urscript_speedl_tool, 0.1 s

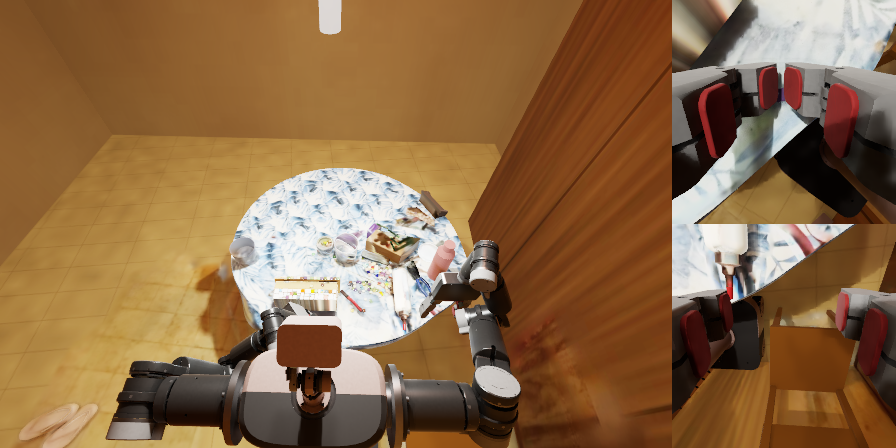R 378 1077 458, -3 100 1, 100 3 -1, 106. L -46 1234 455, 34 91 23, 56 1 -83, 16. Camera 1246, 0 77 63, 100 0 0

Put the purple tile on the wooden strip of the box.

speedl(in_tool([0.000, 0.000, 0.000, 0.00, 0.00, 0.00]), a=5) # right
rq_move(0) # right
speedl(in_tool([0.000, 0.000, 0.000, 0.00, 0.00, 0.00]), a=5) # left
rq_move(226) # left
